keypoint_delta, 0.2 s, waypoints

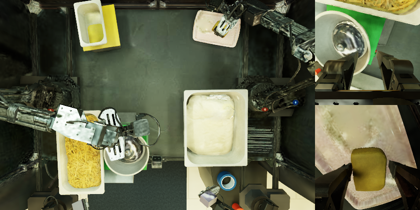R 301 844 331, -9 99 6, 58 1 81, 62. L -137 611 -132, 2 98 -21, -24 20 95, 37. Camera 871, 0 100 -5, 100 0 0

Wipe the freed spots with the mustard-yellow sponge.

R501505498500499493504500500 L498490506505501504509499496
